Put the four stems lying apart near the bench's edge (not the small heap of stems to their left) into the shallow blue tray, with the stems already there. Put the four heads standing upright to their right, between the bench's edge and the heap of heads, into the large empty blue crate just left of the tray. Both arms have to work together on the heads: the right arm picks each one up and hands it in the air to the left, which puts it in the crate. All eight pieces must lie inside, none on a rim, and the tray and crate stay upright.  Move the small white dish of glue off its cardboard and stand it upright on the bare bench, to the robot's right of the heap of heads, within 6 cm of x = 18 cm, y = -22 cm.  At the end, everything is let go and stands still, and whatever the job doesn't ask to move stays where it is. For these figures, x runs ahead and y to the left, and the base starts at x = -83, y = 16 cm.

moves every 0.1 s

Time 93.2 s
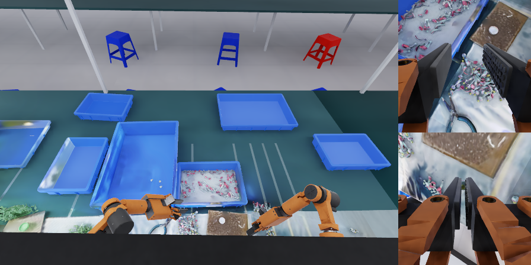C548 R554716304454588487585548522004e594650237 L490701322559575529546498411035e395651238 E500548

R461492524497498514497 L546504461506515491500
R461492522497498513497 L543505465504512493500e496500494
R462492521497499512497 L540505469503508495500e504501494
R467492517498499508497 L531506482502505497500
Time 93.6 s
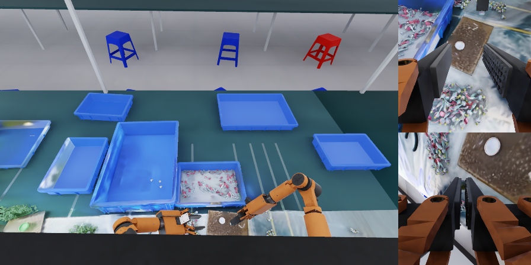C548 R537713312439577482574563522004e588648250 L507704308570568522531500405035e394651234 E500548

R471492513499499505497 L524507491
R477493506499500503497 L521508502
R483493499 L520510508
R484492495 L515508508
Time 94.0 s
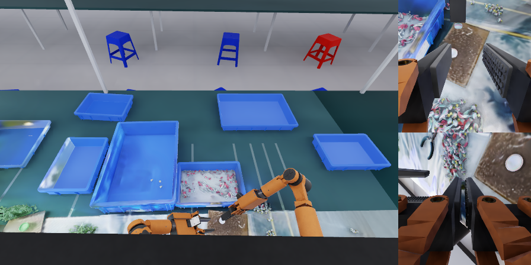C548 R528709315436575481572567521004e583647253 L516708308571567522529500404035e401652236 E500548

R484491493 L511505506e515501500
R487494493 L505503503500500499496e511501496
R490495494
R493496496
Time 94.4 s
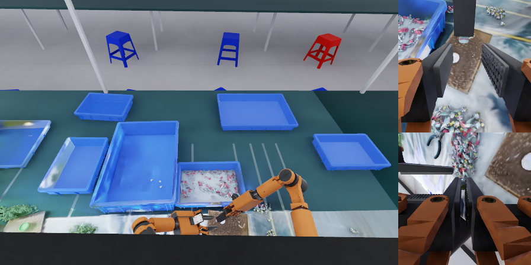C548 R523707313436575481572567521004e580648251 L518708310571567522530500404031e405652236 E500548

R495498497
R497499498
hold
hold
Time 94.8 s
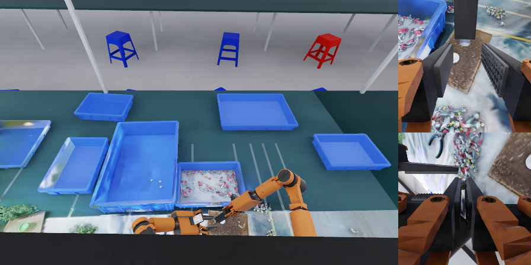C548 R522706312436575481572567521004e579648251 L518708310571567522530500404031e405652236 E500548

hold
R498498499
R496495498
R495496497
R495497497
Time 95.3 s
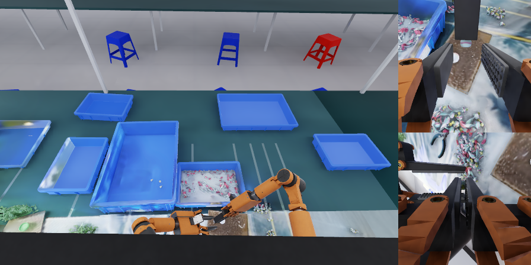C548 R520704311436575481572567521004e578648250 L518708310571567522530500404031e405652236 E500548

R496497498
R496498498
R498499499
hold
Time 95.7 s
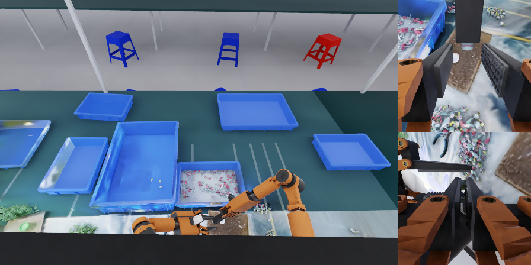C548 R519704311436575481572567521004e577648249 L518708310571567522530500404031e405652236 E500548

hold
hold
L500500500500500500469
L500500500500500501469
L500500500500500500482
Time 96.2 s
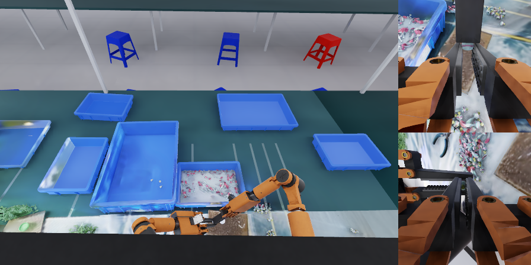C548 R519704311436575481572567521004e577648249 L518708310571567522530500404010e405652236 E500548

L500500500500500500491
L500500500500500500491
L500500500501500500491
hold
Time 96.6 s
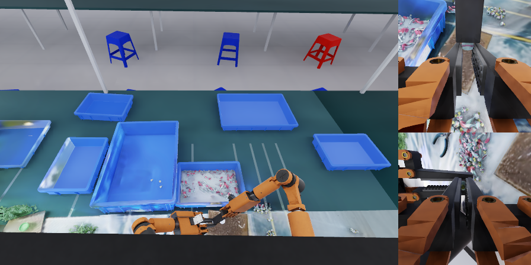C548 R519704310436575481571567521004e577648249 L518708310571566522530500405010e405652235 E500548

hold
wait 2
R500501500500499500523
R500501500500499500523
R500500500500500500518
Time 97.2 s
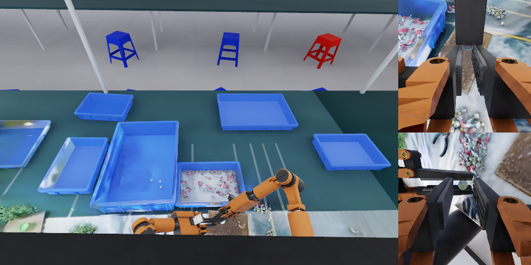C548 R519704310436575481572567521024e577648249 L518708310571567522530500405010e405652235 E500548

hold
hold
hold
hold
R505496502500500500519
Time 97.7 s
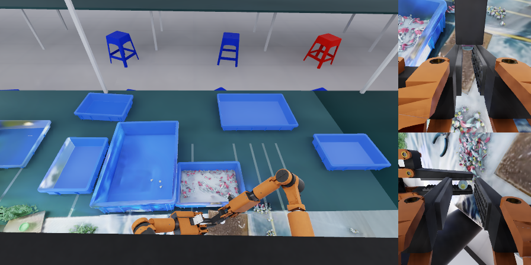C548 R519703310436575481571567521028e577648250 L518708310571567522530500405010e405652235 E500548

R510492504500500500519
R517501510502501495513 L495497499
R523511516503501489500 L490493499
R522523517506502479500 L478489503499499501491
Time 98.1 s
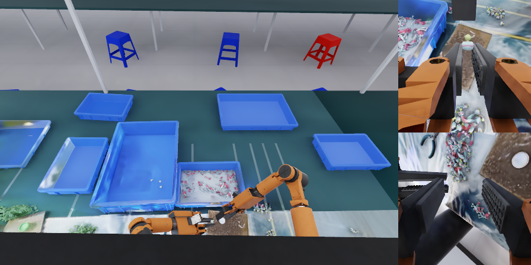C548 R528706315446583484580556522043e579648252 L515706310571567522530501405010e402652235 E500548

R519533517509503472500 L467487507
R514536515509502471500 L456489515498495503491
R512537515508502471500 L449492522496491505491
R505536511507502476500 L448495526495489507491
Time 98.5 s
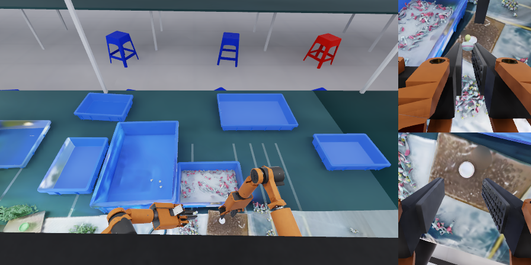C548 R534722321486599496597514522043e574647253 L495702317565572526539498408010e394651236 E500548

R499536508506501480500 L448497530495487508491
R496530505503500489500 L449498532495487508491
R494522503 L450499532495488507491
R497516501e505501505 L450501533495488507491
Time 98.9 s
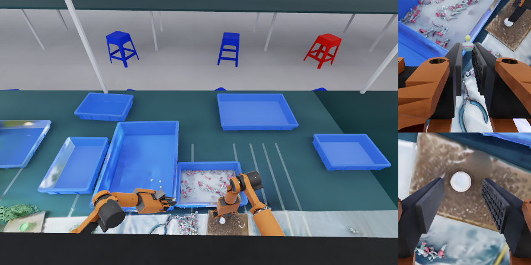C548 R532734323500600500598500522043e568646254 L473701331550581531557496418010e391650242 E500548

R498511500e506501504 L451502533495487508491
R500506502 L452503534495487508491e492496528
L451504535494488507491e490494531
L451507535495488507491
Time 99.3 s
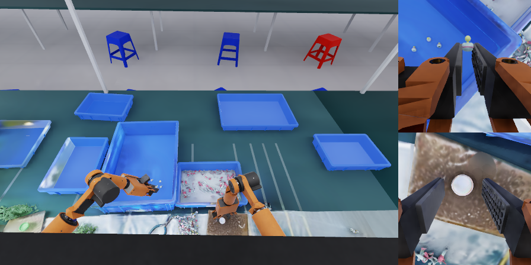C548 R532735323500600500598500522043e569646256 L452703346534588532572497431010e389648253 E500548

L453510535495488507491
L461517531496491506491
L469522527498493504491
Re507502502 L485530517499496502491
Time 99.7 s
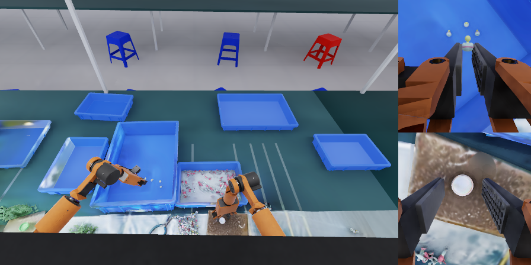C548 R532735323500600500598500522043e570646256 L437712359523592531580500440010e389646262 E500548

Re507502502 L498536510
L503541508
L505545507
L505537506
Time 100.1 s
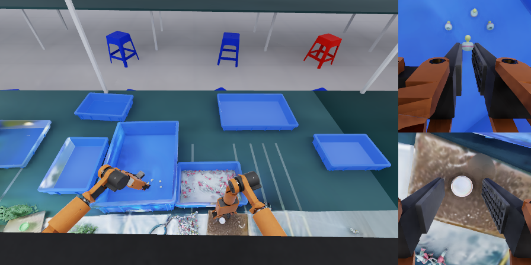C548 R532735324500600500598500522043e571646256 L438730362522593530581500441010e392646264 E500548

L504527506
L502518504
L501512502
L501506501
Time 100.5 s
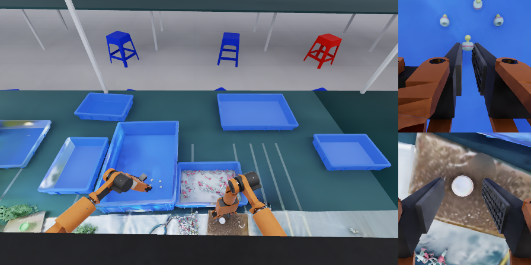C548 R532735324500600500598500522043e571646257 L439737363522593530581500441010e394646266 E500548

Re505501501
Re505501501
hold
hold
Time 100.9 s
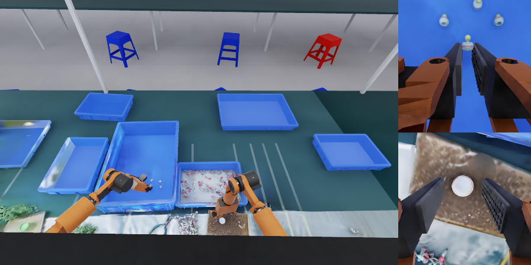C548 R532735323500600500598500522043e572646257 L439737363522593531581500441010e394646266 E500548

hold
R500505498 L500500500499499500527
R501510496 L500500500499499500527
R501510497 L500500501500500500522
R500510498 L500501500500500500505
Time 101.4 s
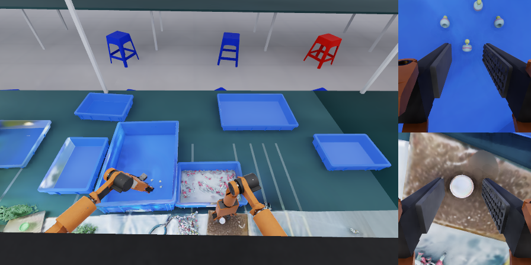C548 R532739323500600501598500522043e572646257 L439737363522593530581500441035e395645266 E500548

R500507499
R500505499
R500503500500500500460
R500501500500500500460
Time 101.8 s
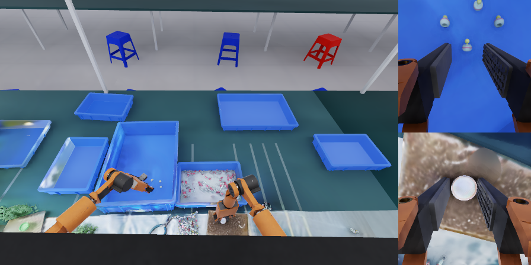C548 R532741323500600500598500522029e572646257 L439737363522593530581500441035e395645266 E500548

R500500500500500500470
R499500500500500501473
R499501500500500500473
R500501500500500500473
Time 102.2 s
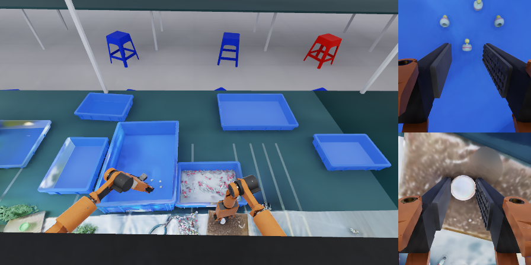C548 R532741322499600500598501521027e573646256 L439737363522593530581500441035e394645266 E500548

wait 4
R502493500 L499494499
R504487500 L499488498
R518482497 L497477496
R531478495 L496467494
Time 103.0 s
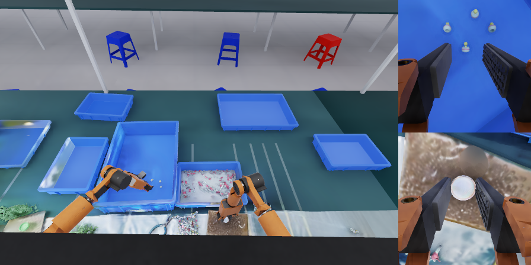C548 R537734322499600501598501522027e577647254 L438729363523592531581500441035e393646265 E500548

R546483492 L494457493
R557488491500501500490 L493449491
R562493490500502499490 L494454492
R562496490500502499490 L496462493
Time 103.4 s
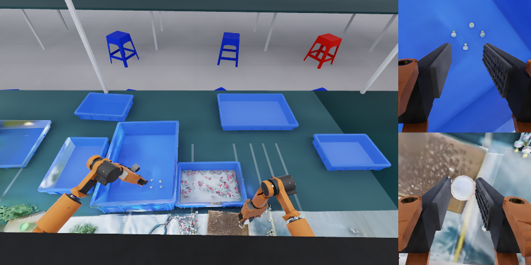C548 R561729318499600501598500521027e592650246 L436709359522593531581500441035e389645263 E500548

R563499490500502500490 L496473495
R563500490 L498480497
R562501490500502499490 L498486498
R562502490500503499490 L499491499
